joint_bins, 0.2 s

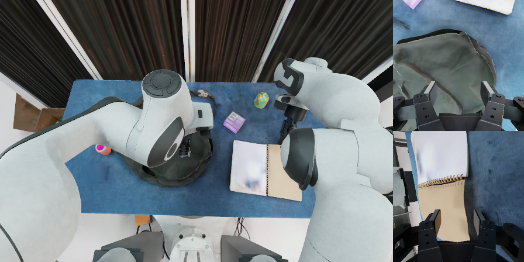R joints -2 53 -15 -82 11 80 -140, 476 -349 38, -77 21 -61, 58 -16 -79, 44. L joints -36 -10 10 -144 -4 137 13, 408 34 208, 1 -9 -100, -99 -14 0, 58. Camera 194 -4 848, 37 1 -93, 5 -100 1

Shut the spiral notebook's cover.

129 124 128 121 128 131 128 132 128 128 128 128 128 128 128 174
